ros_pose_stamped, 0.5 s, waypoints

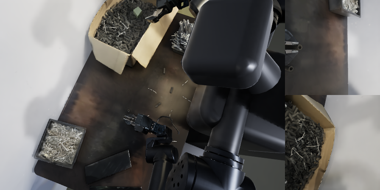R 354 -334 267, 78 20 -59, 27 -96 2, 107. L 271 118 44, 87 -2 -49, -3 -100 -1, 8. Camera 162 197 953, 9 -23 -97, -93 -36 0
right_pose: {position: {x: 0.3541, y: -0.3337, z: 0.2668}, orientation: {x: -0.882, y: -0.126, z: -0.452, w: 0.051}}
right_gripper: {position: 0.1066}
left_pose: {position: {x: 0.2711, y: 0.1181, z: 0.0437}, orientation: {x: 0.863, y: -0.015, z: 0.505, w: 0.002}}
left_gripper: {position: 0.0082}

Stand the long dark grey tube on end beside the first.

left_pose: {position: {x: 0.2693, y: 0.1188, z: 0.0358}, orientation: {x: 0.843, y: 0.002, z: 0.538, w: 0.003}}
left_gripper: {position: 0.0000}
